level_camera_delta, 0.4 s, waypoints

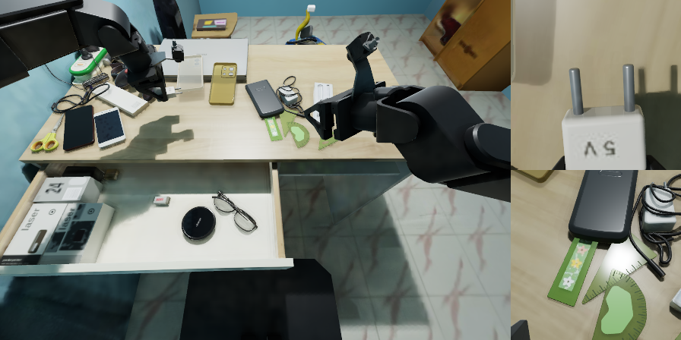R 137 270 299, -41 57 72, 87 0 50, 70. L -253 352 445, 14 98 12, 27 8 -96, 33. Base. Camera 423, 0 87 50, 100 0 0

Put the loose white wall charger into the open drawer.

R500500500500500500501 L499491503502500500481 B500500500
